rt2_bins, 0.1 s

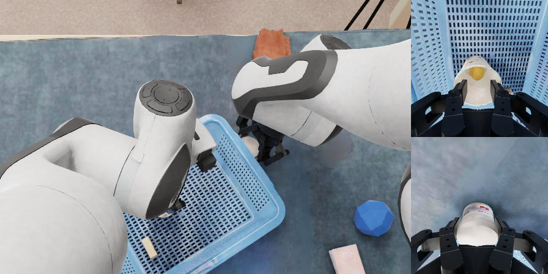R 383 -35 31, -27 33 -91, -77 -63 0, 50. L 243 131 96, -19 9 -98, -77 -63 9, 35. Camera 81 20 891, 35 5 -94, 13 -99 0

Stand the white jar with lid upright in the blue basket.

0 128 128 128 128 128 128 225 128 128 128 128 128 128 135
